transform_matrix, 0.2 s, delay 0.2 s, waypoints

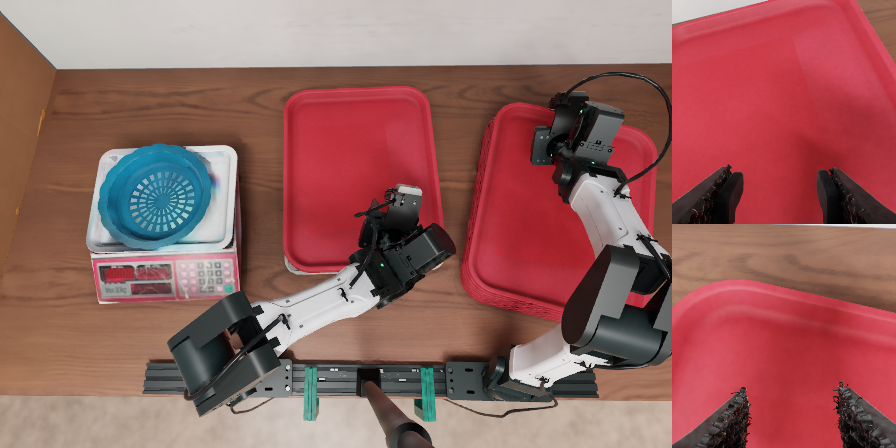R 476 -370 150, 72 -16 -68, -7 -98 16, 38. L 315 -32 158, 85 2 -52, -10 -97 -20, 35. Camera 32 45 916, 31 2 -95, 1 -100 -2
right matrix: 0.690 -0.071 0.720 0.476 0.068 -0.985 -0.162 -0.370 0.720 0.160 -0.675 0.150; gripper: 0.038
left matrix: 0.515 -0.102 0.851 0.315 -0.225 -0.974 0.020 -0.032 0.827 -0.202 -0.524 0.158; gripper: 0.035

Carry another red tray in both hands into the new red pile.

right matrix: 0.675 -0.101 0.731 0.492 0.055 -0.981 -0.187 -0.306 0.736 0.166 -0.657 0.160
left matrix: 0.508 -0.144 0.849 0.323 -0.234 -0.972 -0.024 0.030 0.829 -0.186 -0.527 0.167; gripper: 0.036
